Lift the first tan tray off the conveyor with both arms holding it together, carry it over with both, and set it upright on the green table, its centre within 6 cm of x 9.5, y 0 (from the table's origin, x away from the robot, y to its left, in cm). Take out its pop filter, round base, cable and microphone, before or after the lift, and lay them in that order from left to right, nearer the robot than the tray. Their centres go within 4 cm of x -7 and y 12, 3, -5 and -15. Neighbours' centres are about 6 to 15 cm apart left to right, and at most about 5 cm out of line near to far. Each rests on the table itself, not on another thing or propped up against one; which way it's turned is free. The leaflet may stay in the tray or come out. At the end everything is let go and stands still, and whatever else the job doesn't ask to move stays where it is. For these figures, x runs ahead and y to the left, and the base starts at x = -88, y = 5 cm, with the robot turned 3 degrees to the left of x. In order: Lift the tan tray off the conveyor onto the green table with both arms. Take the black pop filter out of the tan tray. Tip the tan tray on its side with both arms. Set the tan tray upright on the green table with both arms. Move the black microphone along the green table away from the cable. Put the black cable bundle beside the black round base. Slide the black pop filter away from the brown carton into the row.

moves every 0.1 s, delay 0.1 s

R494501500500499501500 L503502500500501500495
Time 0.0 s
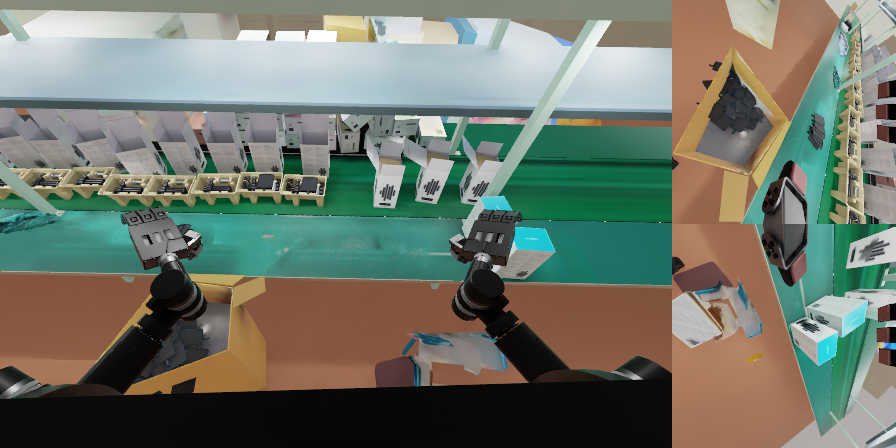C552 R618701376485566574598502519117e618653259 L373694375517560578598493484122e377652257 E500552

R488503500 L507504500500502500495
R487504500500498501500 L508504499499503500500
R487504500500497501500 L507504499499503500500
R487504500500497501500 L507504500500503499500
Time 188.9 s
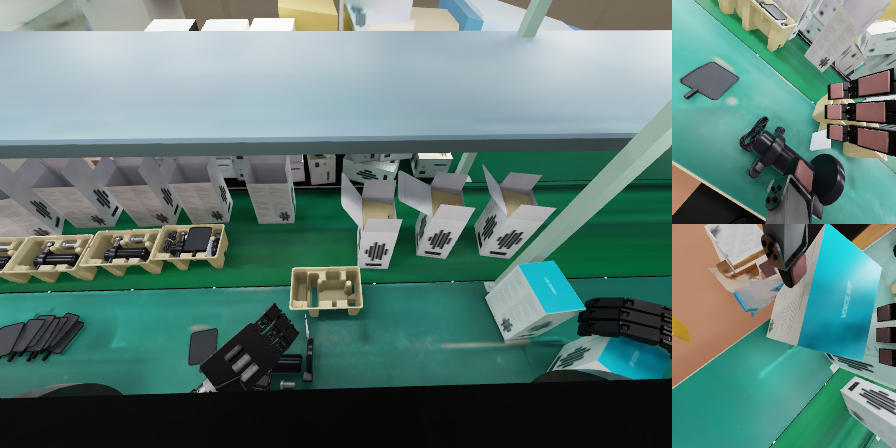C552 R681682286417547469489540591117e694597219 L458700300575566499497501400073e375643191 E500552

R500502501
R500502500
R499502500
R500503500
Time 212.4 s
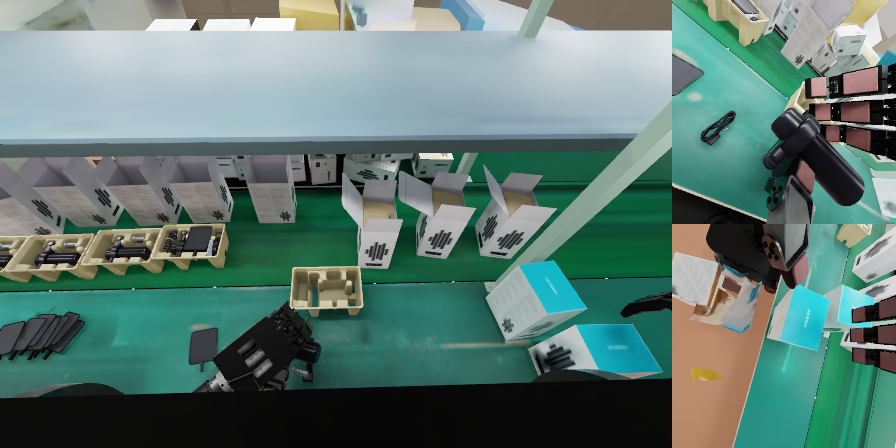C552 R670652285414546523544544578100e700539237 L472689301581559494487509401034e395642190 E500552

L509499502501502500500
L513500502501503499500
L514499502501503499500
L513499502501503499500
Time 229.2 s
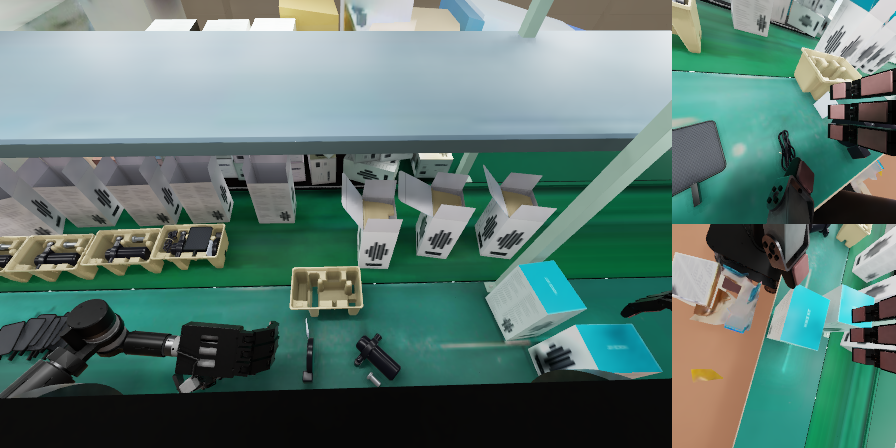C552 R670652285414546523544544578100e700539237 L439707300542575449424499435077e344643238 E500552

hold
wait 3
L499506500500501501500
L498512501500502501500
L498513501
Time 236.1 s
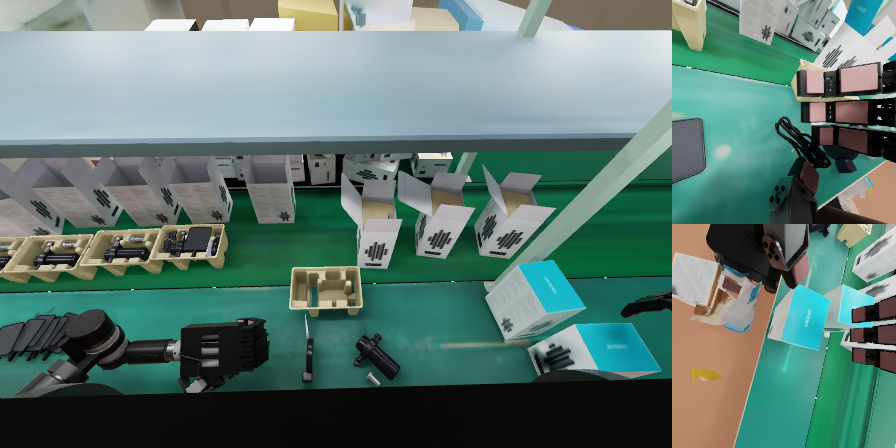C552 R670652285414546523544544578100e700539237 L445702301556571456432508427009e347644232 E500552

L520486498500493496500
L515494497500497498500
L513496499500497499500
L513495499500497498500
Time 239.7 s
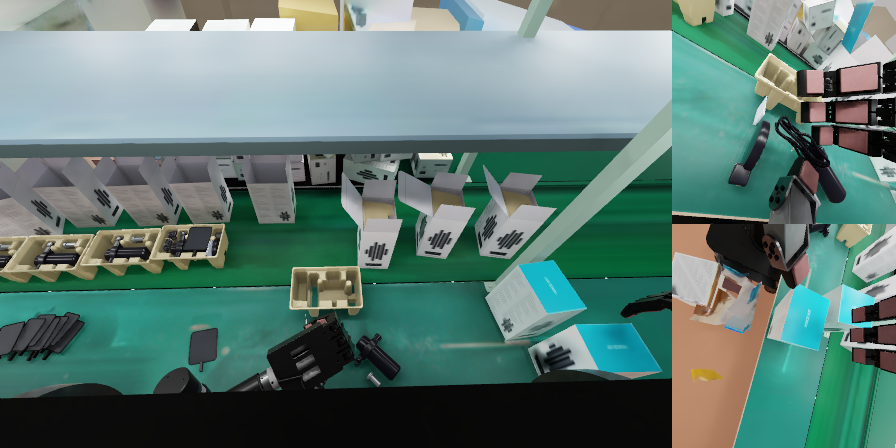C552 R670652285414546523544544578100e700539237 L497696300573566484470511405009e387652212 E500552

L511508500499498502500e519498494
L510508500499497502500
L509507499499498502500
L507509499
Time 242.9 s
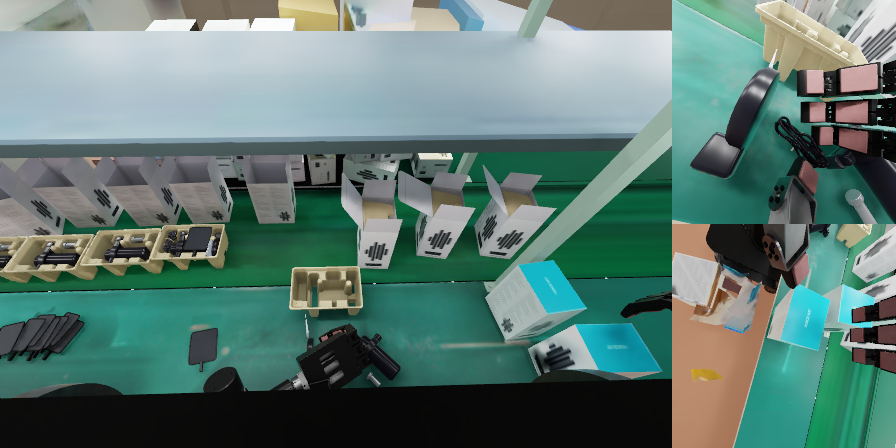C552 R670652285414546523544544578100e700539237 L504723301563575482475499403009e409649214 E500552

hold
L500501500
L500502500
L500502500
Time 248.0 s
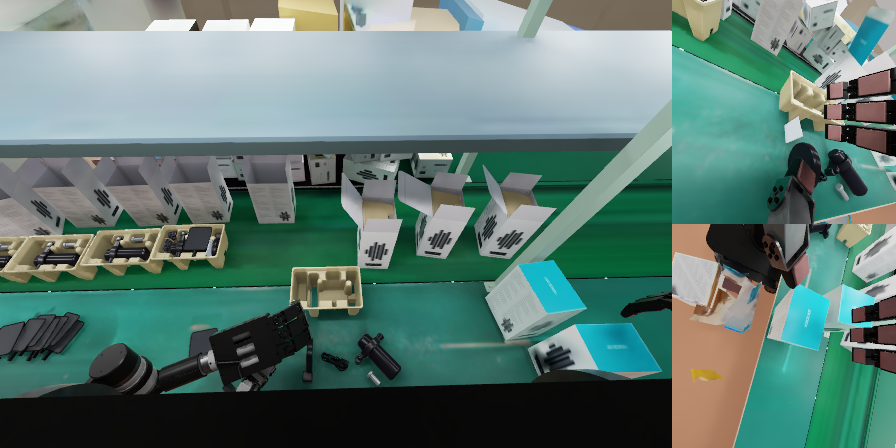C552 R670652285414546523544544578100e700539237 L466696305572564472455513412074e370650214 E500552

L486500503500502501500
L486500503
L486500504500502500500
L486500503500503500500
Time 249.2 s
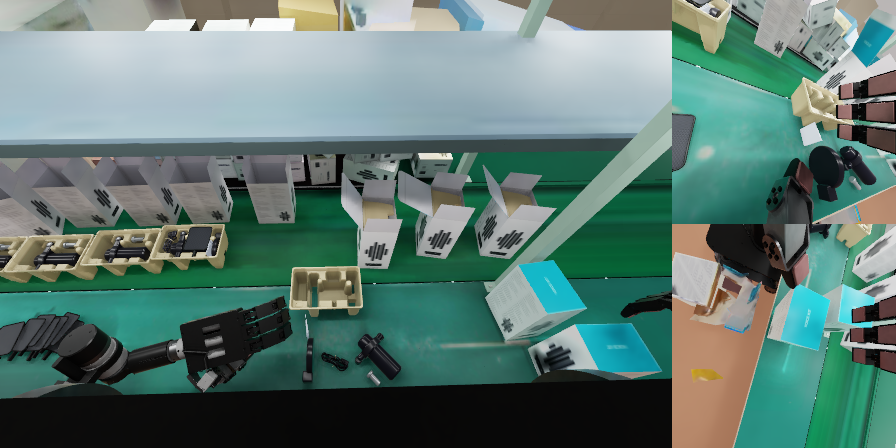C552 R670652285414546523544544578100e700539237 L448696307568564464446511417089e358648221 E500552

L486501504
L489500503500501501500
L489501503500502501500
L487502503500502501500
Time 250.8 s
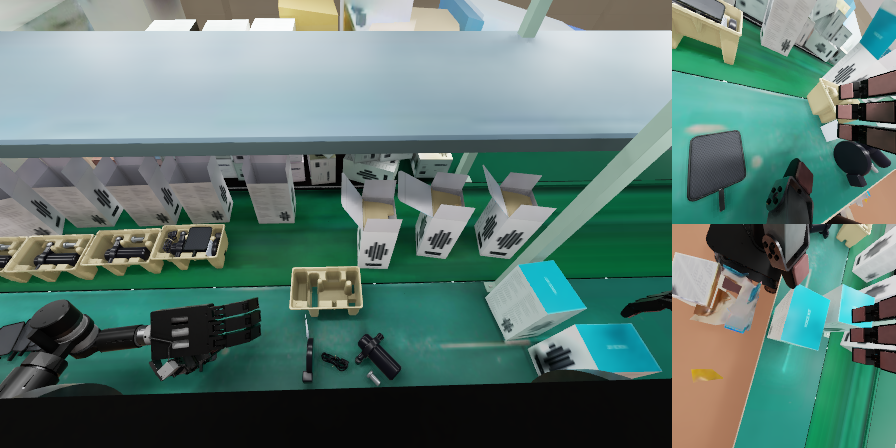C552 R670652285414546523544544578100e700539237 L426699310559567455435507424089e348644233 E500552

L487503504
L492502502
L492501502500501501500
L488503503500502502500
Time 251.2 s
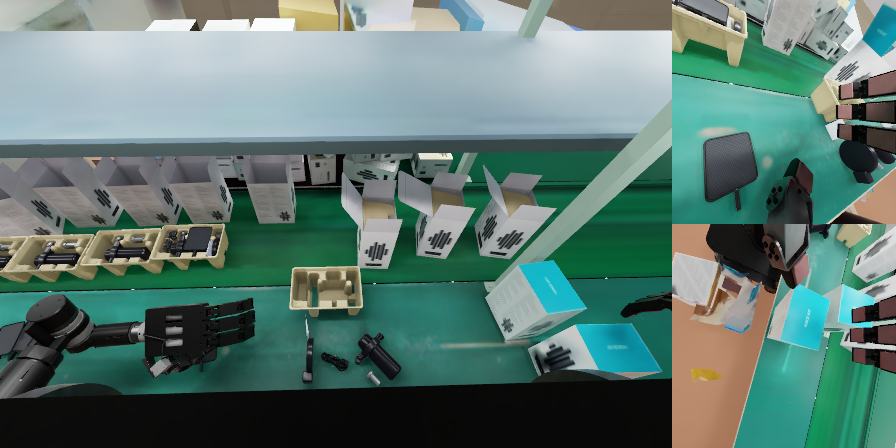C552 R670652285414546523544544578100e700539237 L422701311557568454433506426089e345643236 E500552

L487503503500502502500
L487503503500502501500
L486503503500502501500
L487503503500502502500
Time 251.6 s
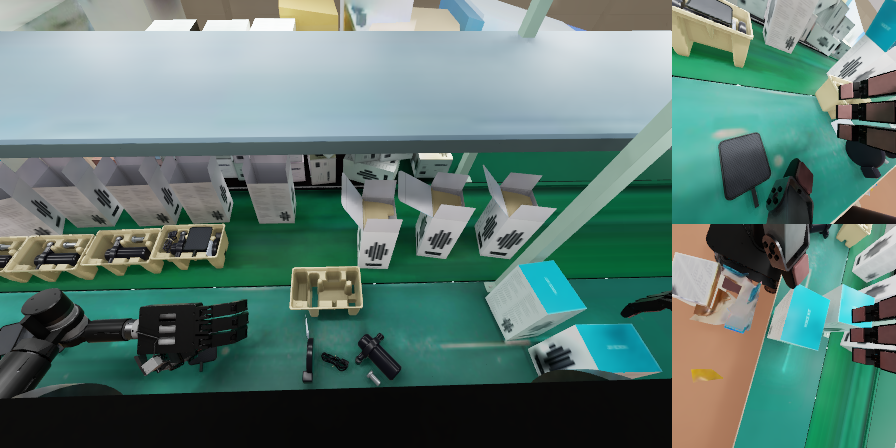C552 R670652285414546523544544578100e700539237 L417702311554569452431504428089e344642239 E500552

L487503504500502502500
L487503504500502501500
L487503503500502501500
L487503503500502502500
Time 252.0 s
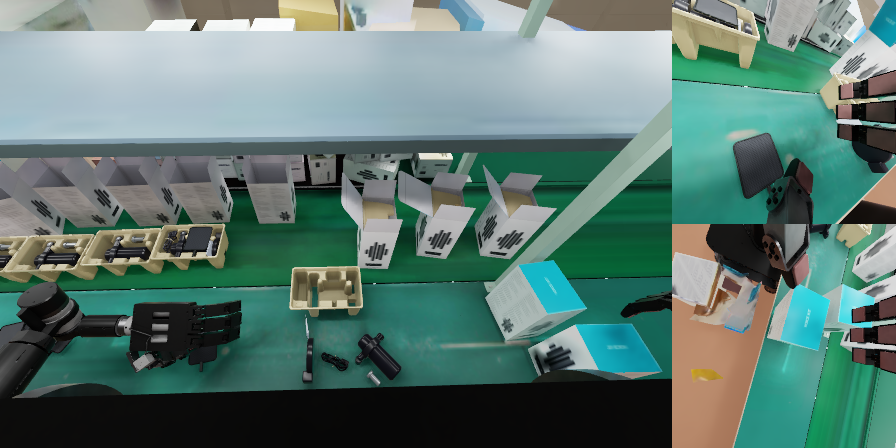C552 R670652285414546523544544578100e700539237 L411704312550570450428502431089e342640243 E500552

L487503503500502502500
L486503503500502501500
L487503504500502501500
L489503503500502502500
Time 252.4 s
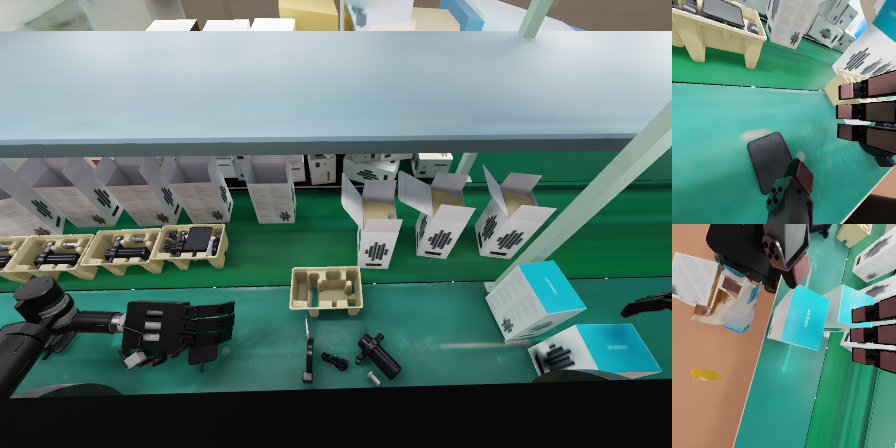C552 R670652285414546523544544578100e700539237 L405705313547571448425500433089e341639247 E500552

L492501502
L493501502500501501500
L492502502
L492502503500501500500
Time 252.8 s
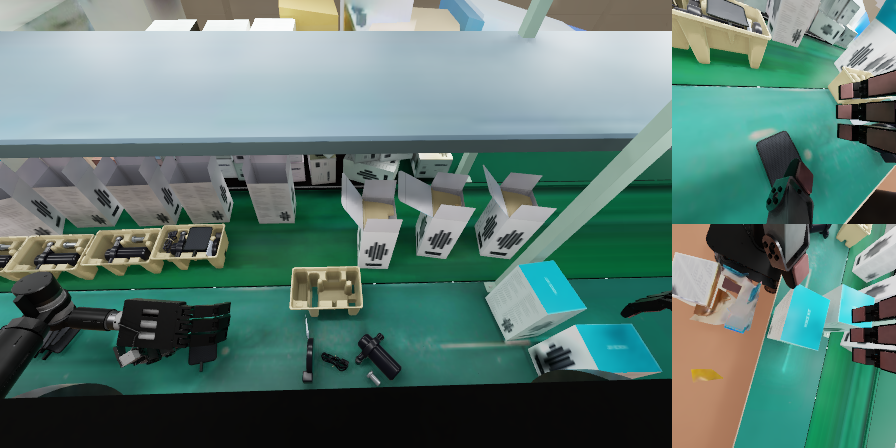C552 R670652285414546523544544578100e700539237 L402706313544572446424498435089e340638249 E500552

L493502502500502501500
L494501502
L494501502
L494501502500501500500
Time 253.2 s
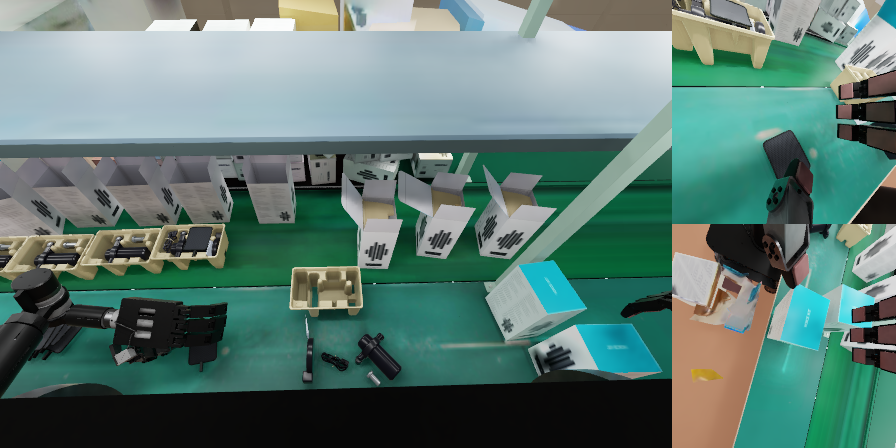C552 R670652285414546523544544578100e700539237 L398707314542572445423497436089e340637252 E500552

L495501501
L496501501500500501500
L496501501
L496500501
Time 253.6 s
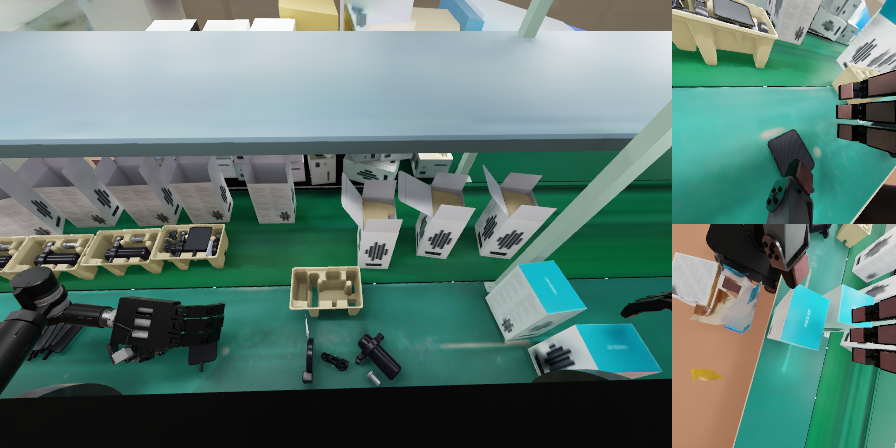C552 R670652285414546523544544578100e700539237 L396708314541573445422496437089e340637254 E500552

L497500501500501500500
L497500501
L498500502
L498501501
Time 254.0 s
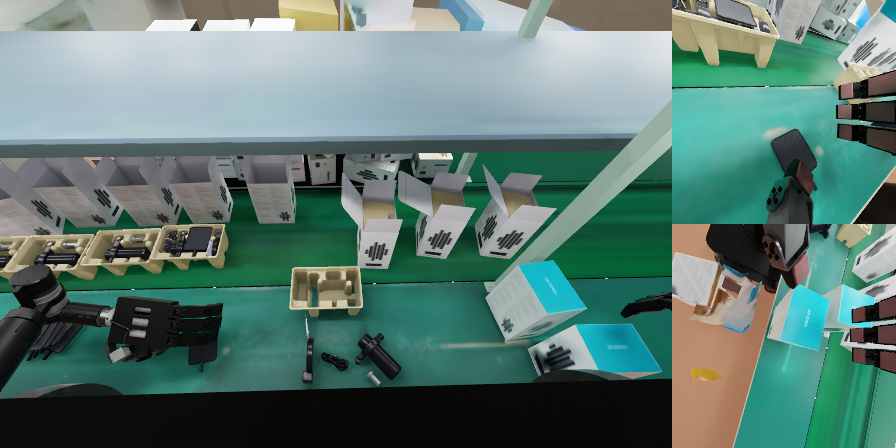C552 R670652285414546523544544578100e700539237 L395708314540573444422496438089e340637255 E500552

L498500501500501501500
L498500501
L498500501
L498500501
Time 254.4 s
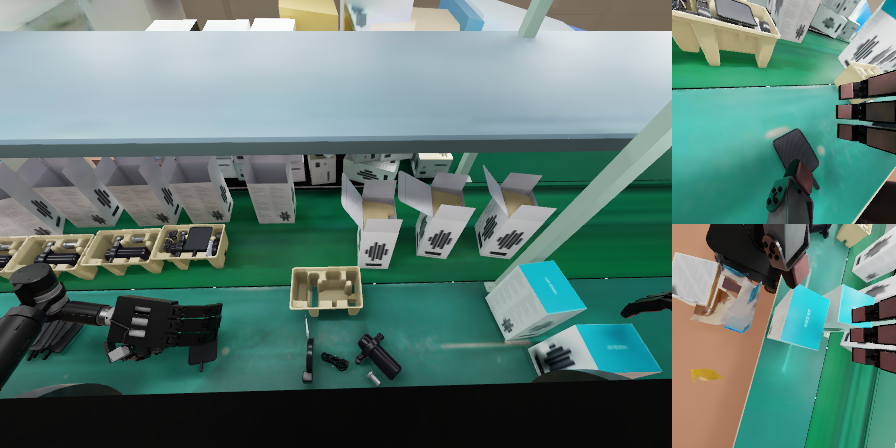C552 R670652285414546523544544578100e700539237 L394708315539573444421495438089e340636256 E500552

L498500501
L498501501
L497501501
L498500501500501500500
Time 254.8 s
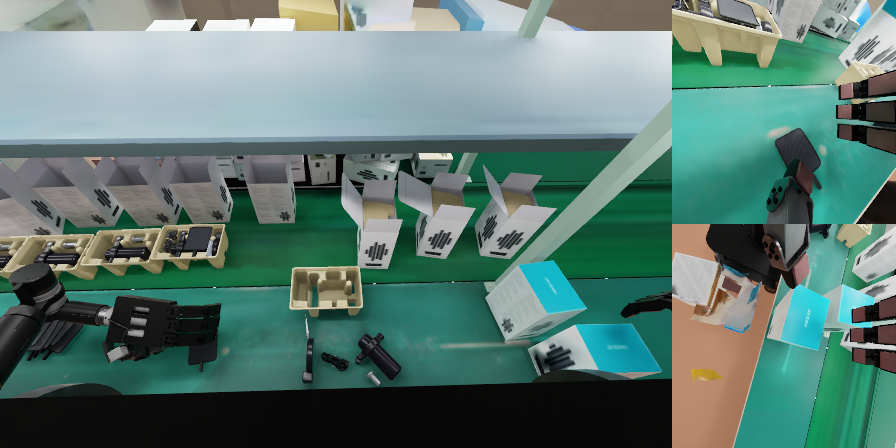C552 R670652285414546523544544578100e700539237 L393708315539573444421495438089e340636257 E500552

L498500501
hold
hold
hold
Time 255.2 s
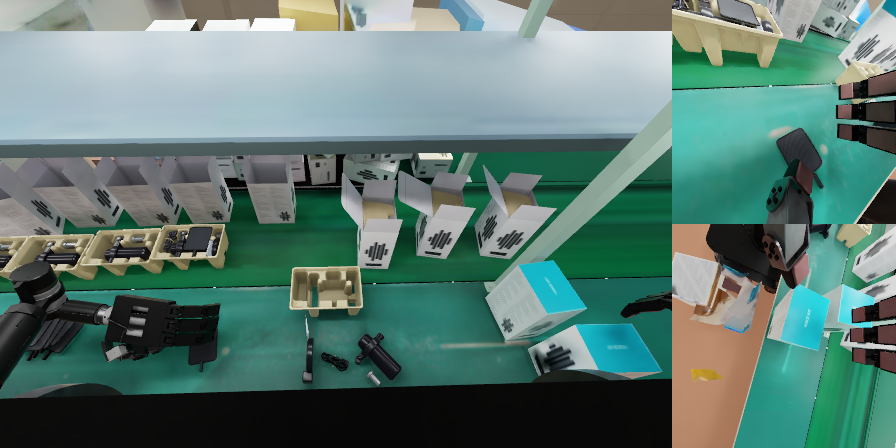C552 R670652285414546523544544578100e700539237 L392708315539573444421495439089e340636258 E500552

hold
L500506500
L500512500
L501512500
L501511501
L500509501
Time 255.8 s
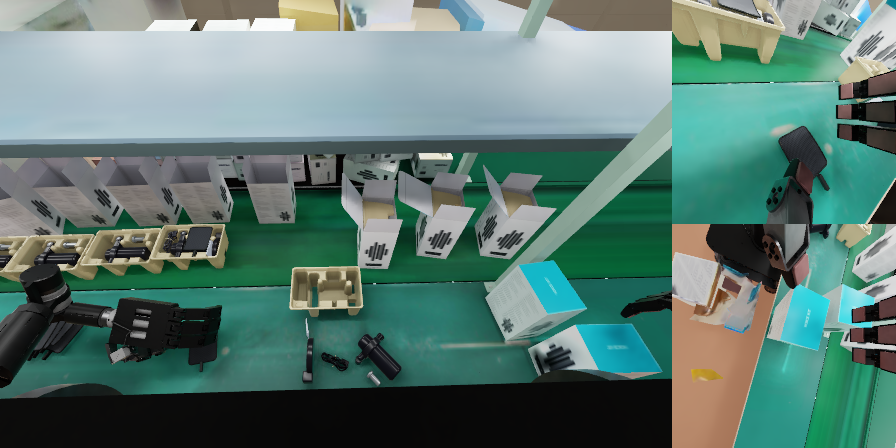C552 R670652285414546523544544578100e700539237 L392713315539573444421495439089e343636261 E500552

L500508500
L500508500
L500508501
L500507501
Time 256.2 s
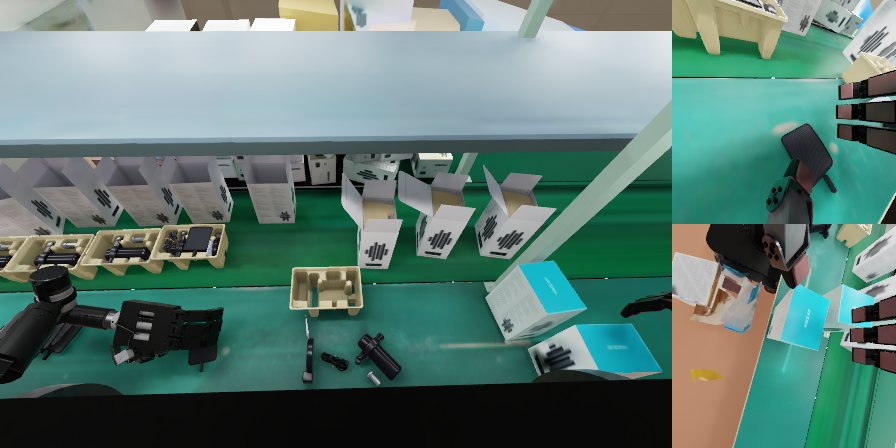C552 R670652285414546523544544578100e700539237 L392717315539573444421495439089e346636266 E500552

L501506500
L500506500
L500505501
L500504501
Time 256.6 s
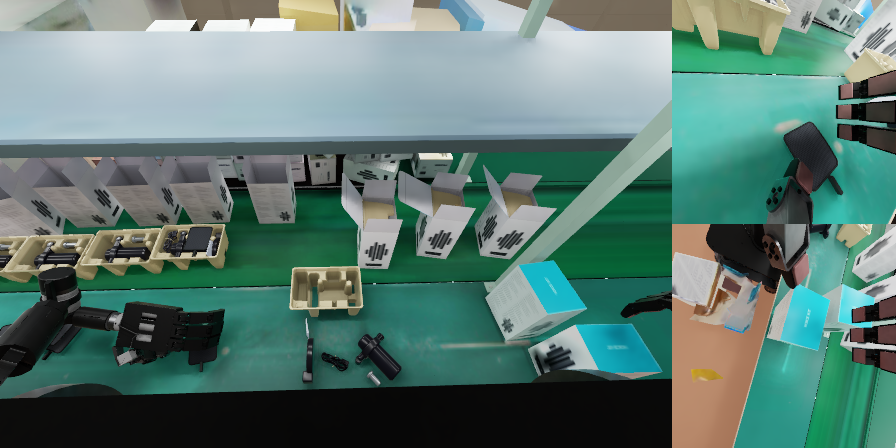C552 R670652285414546523544544578100e700539237 L392720315539573444421495439089e349636270 E500552

L500503500e502499503
L500503500
L500504499
L501503501
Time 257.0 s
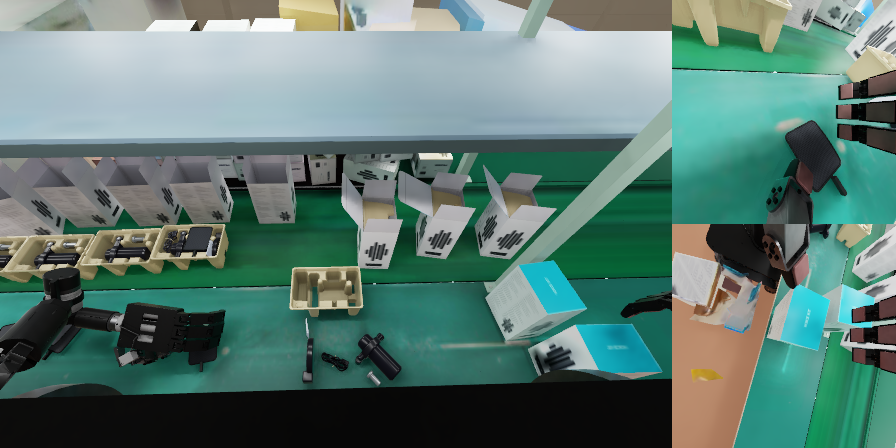C552 R670652285414546523544544578100e700539237 L392721315539573444421495439089e351635274 E500552

L500503501
L500503500
L500502500e500500500
L500501500e498501498
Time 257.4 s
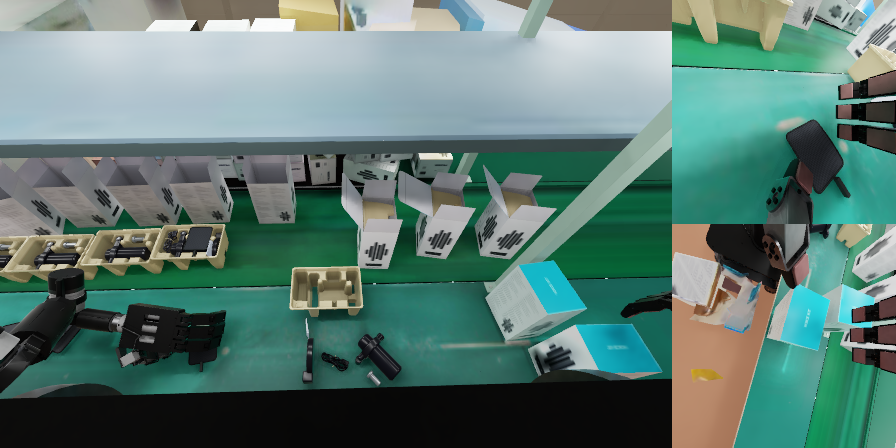C552 R670652285414546523544544578100e700539237 L392723315539573444421495439088e354634278 E500552

L500502500
L500503500
L500503500
Re500502502 L500503501
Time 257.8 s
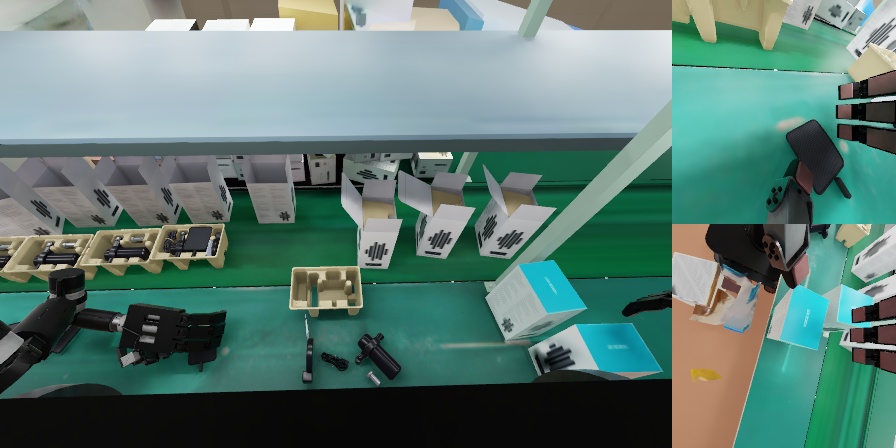C552 R670651285414546523545543578100e700539238 L392723315539573444421495439088e354634278 E500552

Re500500501 L500502501
L499503500
L499504500
L500504500
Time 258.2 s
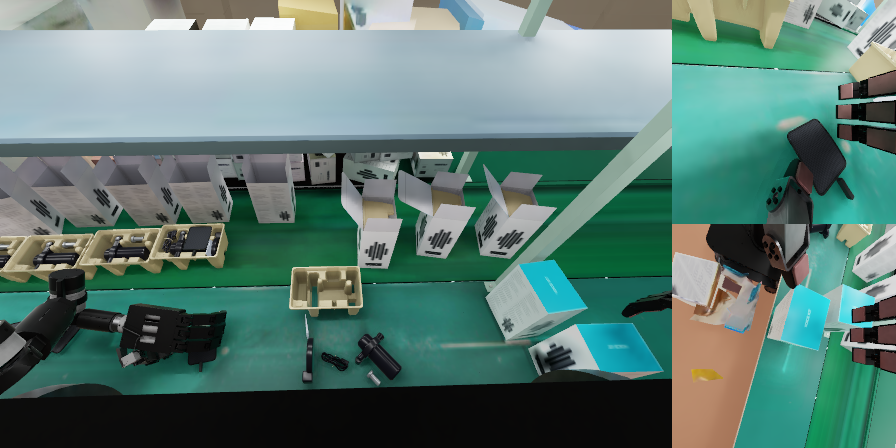C552 R670653285414546522543543579100e701540239 L392725311539573444422495438088e355636273 E500552

Re500501500 L500503500e498502499
Re500499499 Le498500498
R500498500
hold
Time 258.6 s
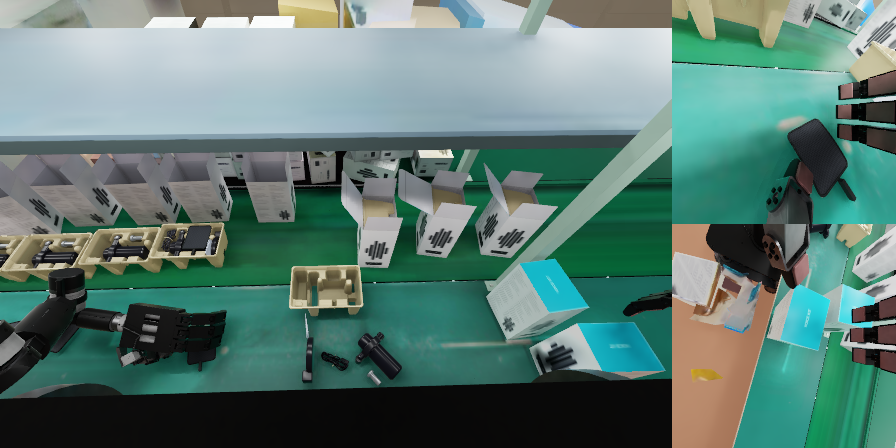C552 R670652285414546522543543579100e701539240 L392724311539573444422495438088e354636273 E500552

hold
L500502500
L500503500
L500503500
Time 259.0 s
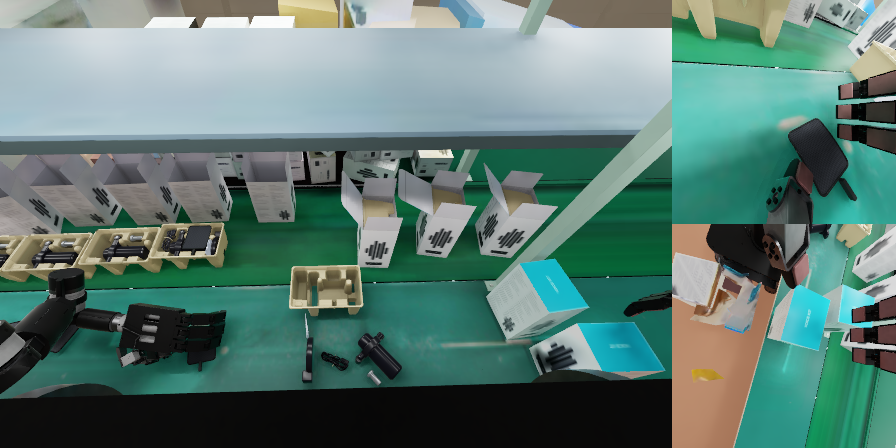C552 R670651284414546522543544579100e701539241 L391725311539573444422495438089e354636273 E500552

L500503500
L500503500
Re500502501 L500504501
L500503501
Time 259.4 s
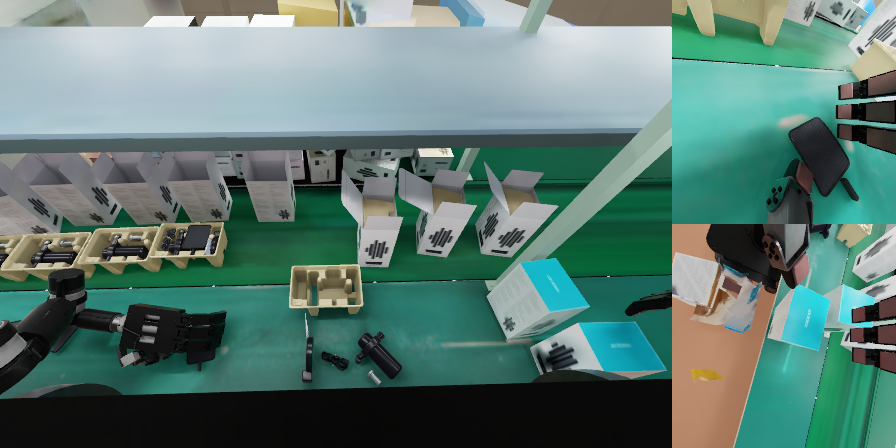C552 R670651284414546522543544579100e701538242 L392725311539573444422495438089e354636273 E500552

L500503501
L500504500
Re500501502 L500503500
L500500500
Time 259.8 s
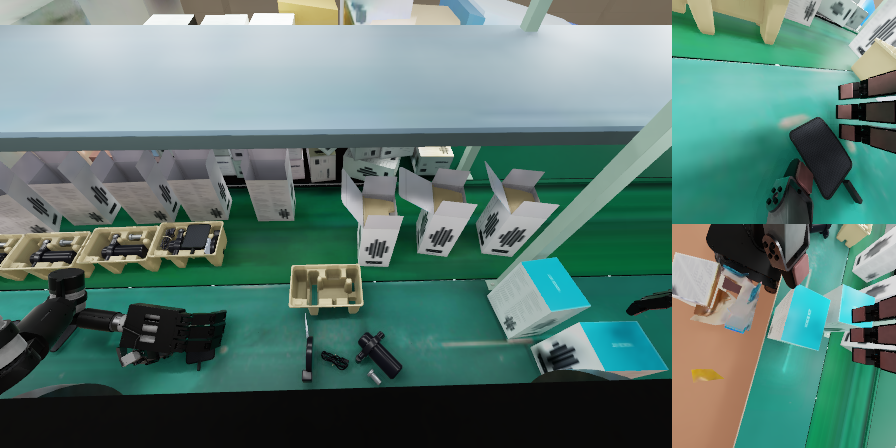C552 R674654284414546523544544579100e704542242 L396729313539573444421495439089e358640275 E500552

hold
hold
hold
L500501500
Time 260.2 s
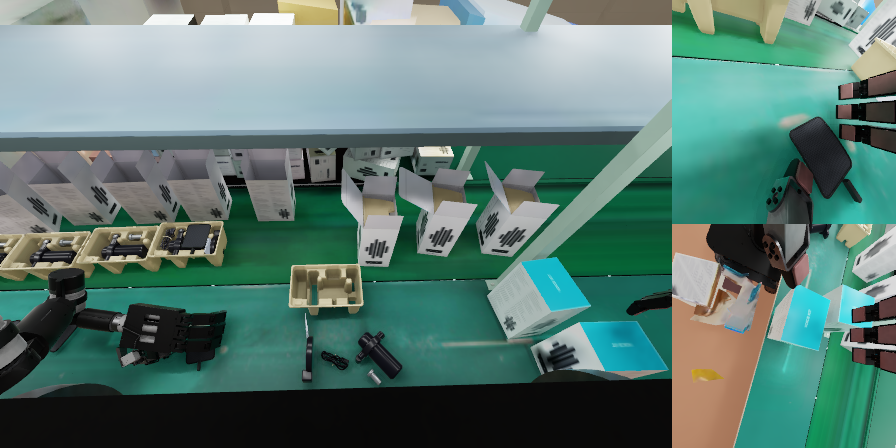C552 R674654283414546523544544578100e704542242 L396729313539573444421495439089e358640275 E500552

L500502500
L499503500
L499503500
L500503500
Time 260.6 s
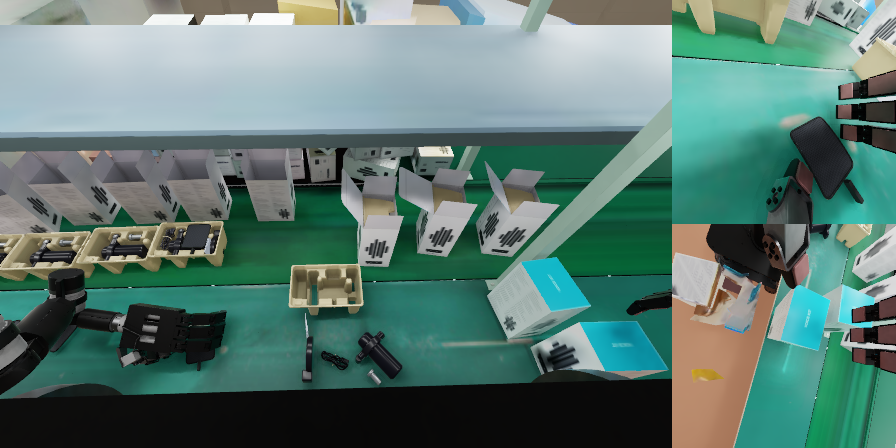C552 R674654283414546523544544578100e704542242 L396729313539573444421495439089e358641275 E500552

L500503500
L500500500
L500500500
hold
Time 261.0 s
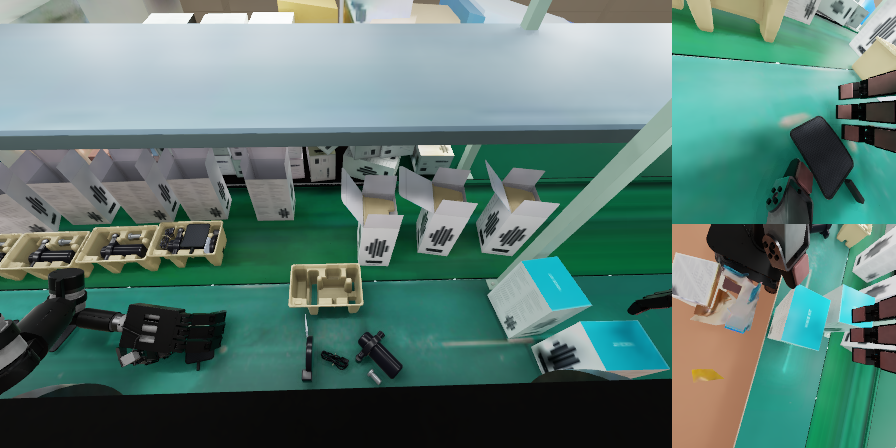C552 R674653283414546523544544578100e704542243 L396729313539573444421495439088e358640275 E500552

hold
L501501500500500500485
L502500500500500500485
L500500500 B500500500
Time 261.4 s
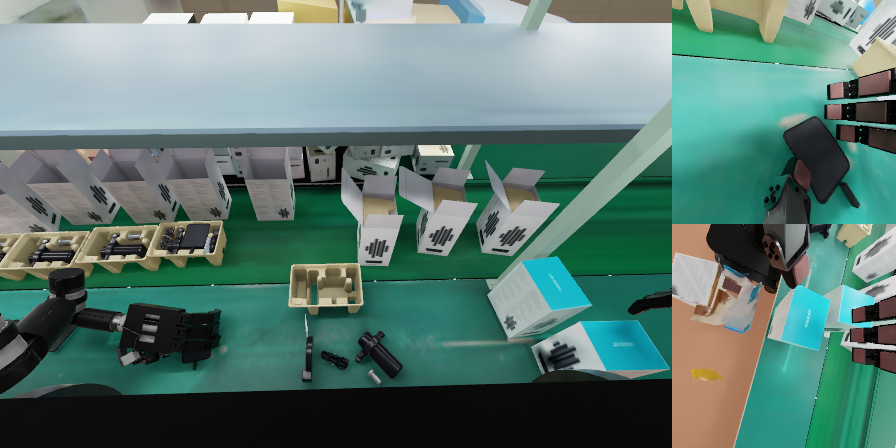C552 R674653283414546523544544578100e704542243 L396729313539573444421495439074e358640275 E500552

hold
hold
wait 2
L501500500500500500488
L501500500500500500488
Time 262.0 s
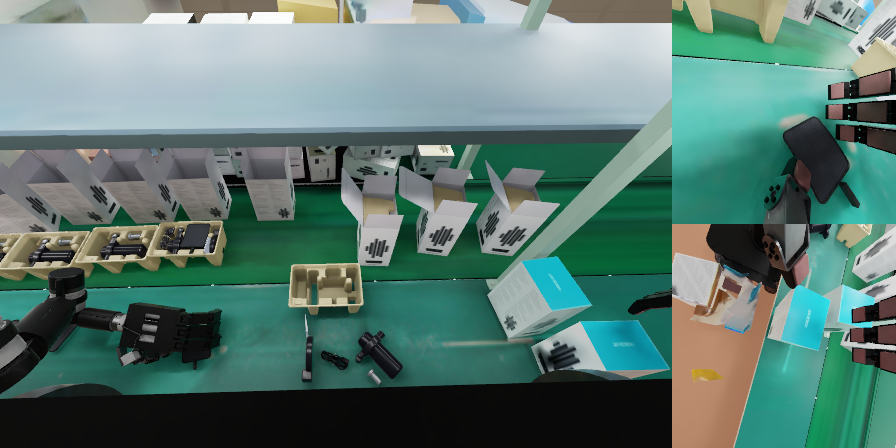C552 R674653283414546523544544578100e704541243 L396728313539573444421495439069e358640275 E500552

hold
hold
hold
hold
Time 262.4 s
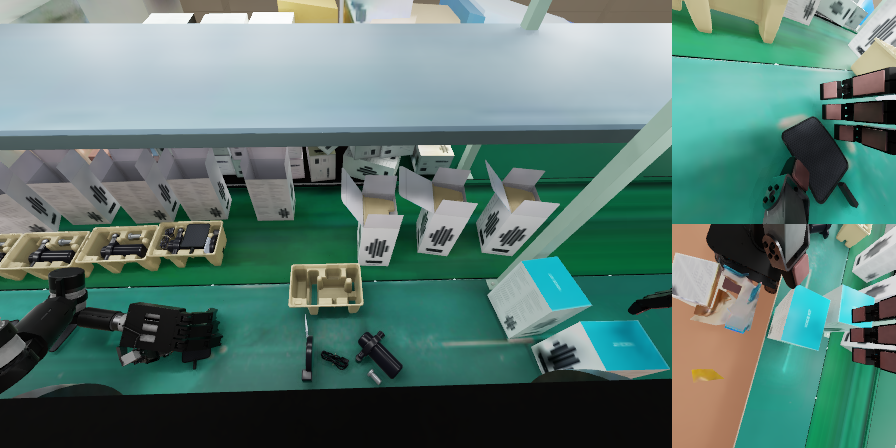C552 R674653283414546523544544578100e704541244 L396728313539573444421495439062e357640274 E500552

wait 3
L504500499
L508499498
L509499498
L507498497
L510499497
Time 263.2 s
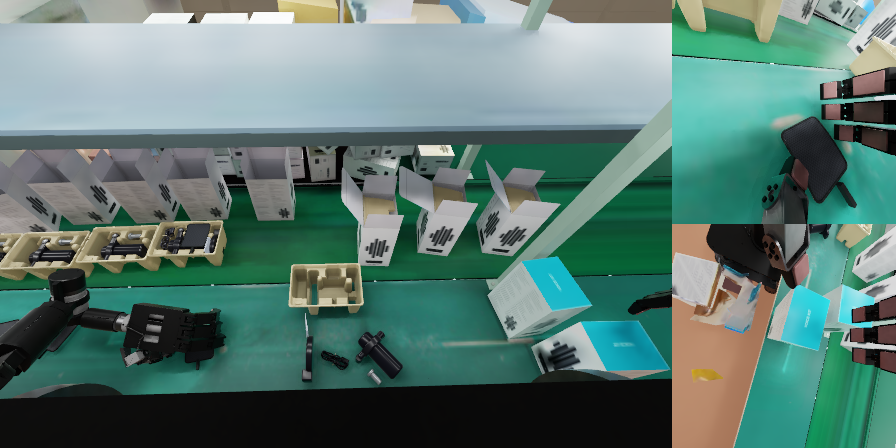C552 R674653284414546523544544579100e704541244 L400728312539573444421495439062e351641268 E500552

L512501497e502508486
L513501497e504509486
L515500498
L511500497500499500500
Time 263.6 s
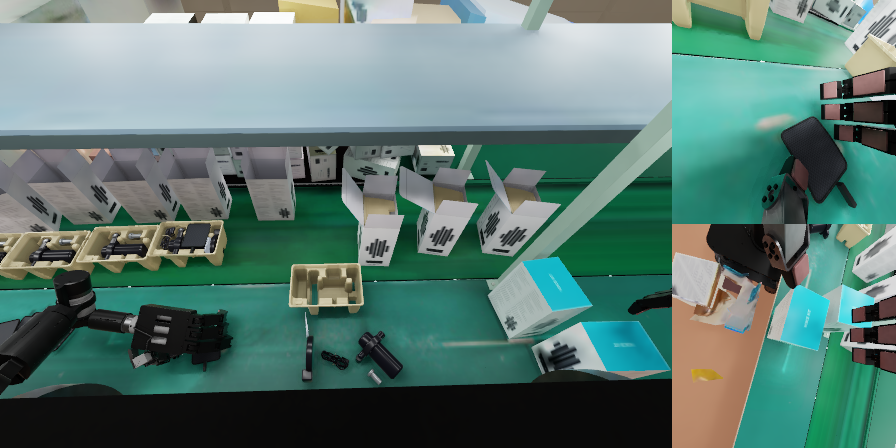C552 R674653283414546523544544578100e704541244 L405728312539573444421495439062e350643263 E500552

L510500497
L512501497
L513501497
L513500497500499500500
